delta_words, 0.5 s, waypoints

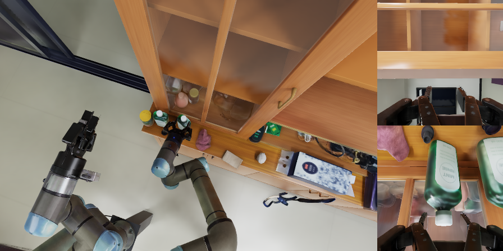R -26 1195 325, 28 50 82, -95 0 33, 58. L -277 681 197, 33 0 94, 0 100 0, 45. Camera 1363, 0 97 25, 100 0 0

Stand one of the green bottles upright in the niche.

R right 5 down 9 away 15 close 40 L right 0 tipaway 0 close 1
